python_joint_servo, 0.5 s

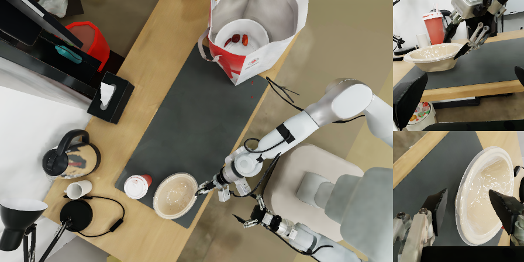R joints 36 83 -84 77 28 -5 -19, 570 247 89, 30 69 -65, 52 45 72, 49. L joints 103 -86 -31 -131 0 0 -1, 412 215 98, 100 -3 -5, -4 -100 -8, 98. Camera 673 62 1063, 3 -5 -100, -90 -44 0
right.servo_j([0.624, 1.447, -1.474, 1.344, 0.487, -0.086, -0.326])
right.gripper.move(0.049)
left.servo_j([1.796, -1.500, -0.541, -2.287, 0.007, 0.006, -0.014])
left.gripper.move(0.098)

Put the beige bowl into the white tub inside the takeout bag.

right.servo_j([0.541, 1.464, -1.409, 1.335, 0.474, -0.254, -0.304])
right.gripper.move(0.050)
